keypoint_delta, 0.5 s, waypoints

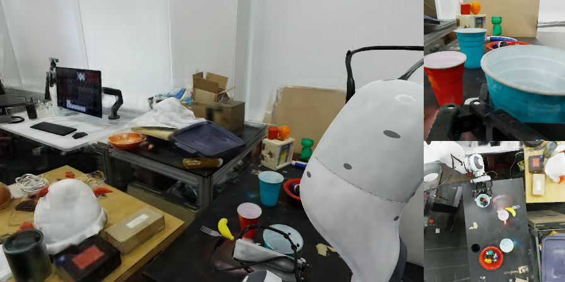R 190 492 522, 45 8 89, 89 0 -45, 87. Camera 588, 0 35 94, 100 -1 0

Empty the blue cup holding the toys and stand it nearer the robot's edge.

R501496500507531495503494495
